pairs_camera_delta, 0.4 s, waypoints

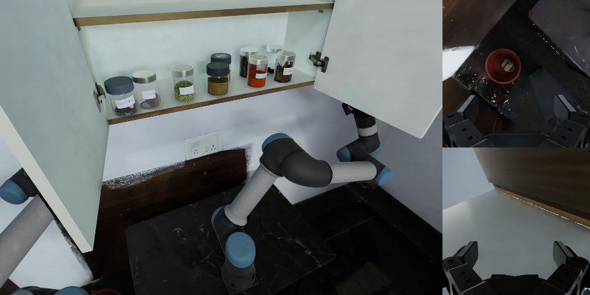R 573 -231 970, -42 -83 -37, -64 -2 77, 85. L -607 251 952, 0 80 60, 92 23 -30, 85. Camera 1099, 0 -79 -61

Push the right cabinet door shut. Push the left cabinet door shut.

R: position x=-2 y=+0 z=-55 rotation rx=+17.2 ry=+4.9 rz=-13.1 grip=+1 | L: position x=+0 y=+0 z=+0
